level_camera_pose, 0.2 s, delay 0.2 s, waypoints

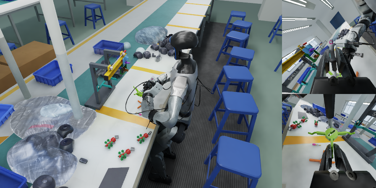R 18 785 990, -76 18 -62, -65 -31 70, 5. L 54 678 952, 12 -15 98, 72 69 2, 12. Camera 893, 0 63 78, 100 0 0
R505696498424518438435469570005 L514670488512485598572569502012

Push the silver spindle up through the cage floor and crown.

R505694496425515436435468569000 L514670488513484598572569502000
